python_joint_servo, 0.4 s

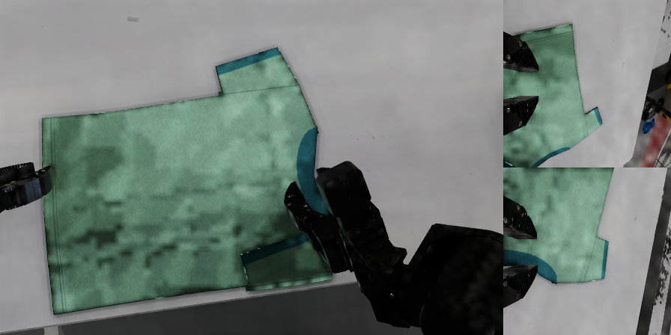R joints 7 -37 31 -126 -48 44 -37, 384 -117 99, 68 19 -71, 29 -96 3, 32. L joints -63 70 -99 -91 96 15 -19, 456 247 124, 41 -65 -64, -39 -76 52, 30. Camera 139 8 1161, 26 -4 -96, -17 -99 0
right.servo_j([0.121, -0.639, 0.537, -2.193, -0.841, 0.764, -0.654])
right.gripper.move(0.032)
left.servo_j([-1.096, 1.217, -1.723, -1.593, 1.681, 0.254, -0.330])
left.gripper.move(0.030)

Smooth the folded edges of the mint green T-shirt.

right.servo_j([0.004, -0.802, 0.617, -2.203, -0.800, 0.824, -0.380])
left.servo_j([-1.159, 1.088, -1.731, -1.564, 1.492, 0.277, -0.301])
left.gripper.move(0.032)
